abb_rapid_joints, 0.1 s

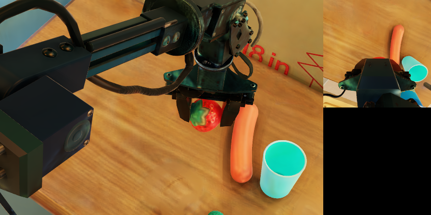R joints -2 15 10 0 65 -31, 336 -12 91, -1 0 -100, 47 -88 0, 35. Camera 25 -178 595, 46 34 -82, 59 -81 0
MoveAbsJ [-1.9,14.7,10.3,-0.1,65.1,-30.5], vmax, fine, tool0;
g_MoveTo 34.7;

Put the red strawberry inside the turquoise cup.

MoveAbsJ [-8.1,16.4,6.1,-0.1,67.7,-35.8], vmax, fine, tool0;
g_MoveTo 0.0;
